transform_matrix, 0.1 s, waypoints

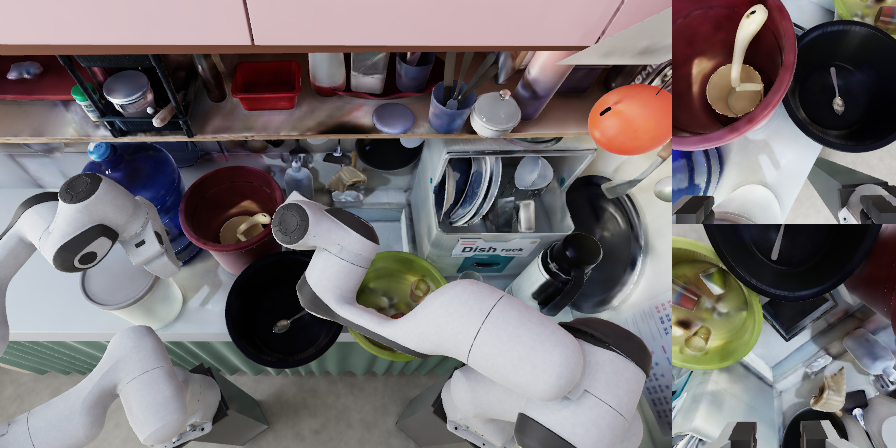R 314 -10 447, 46 -25 -85, 62 78 10, 23. L 288 377 406, 10 -18 -98, -86 -50 0, 78. Camera -135 -12 1233, 51 0 -86, 0 -100 0
right matrix: -0.644 0.615 0.455 0.314 0.570 0.782 -0.252 -0.010 -0.511 0.098 -0.854 0.447; gripper: 0.023
left matrix: 0.492 -0.865 0.098 0.288 -0.847 -0.502 -0.177 0.377 0.202 0.004 -0.979 0.406; gripper: 0.078

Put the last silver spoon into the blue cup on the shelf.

right matrix: -0.650 0.670 0.359 0.305 0.647 0.736 -0.200 0.009 -0.398 0.102 -0.912 0.394; gripper: 0.025
left matrix: 0.495 -0.863 0.102 0.288 -0.845 -0.505 -0.176 0.377 0.203 0.001 -0.979 0.406
